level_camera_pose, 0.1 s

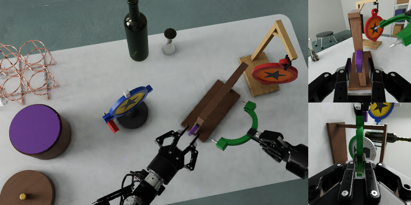R 270 820 163, -66 48 58, -37 -88 30, 13. L 109 883 179, 63 10 77, 76 11 -64, 36. Camera 1011, 0 96 30, 100 0 0
R568705291434548558463412530013 L527721295563510577576511436036

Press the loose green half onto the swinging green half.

R569704294437548560464412532000 L528720296563510577576511436036
